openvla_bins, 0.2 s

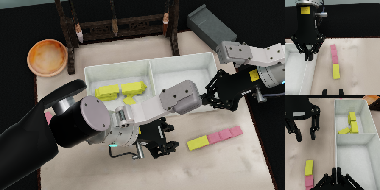R 132 11 814, -76 37 53, -13 -89 44, 2. L 58 85 766, 61 17 77, 25 88 -39, 28. Camera 804, 0 -44 -90

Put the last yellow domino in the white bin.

128 128 128 128 128 128 0 133 133 135 128 133 124 98
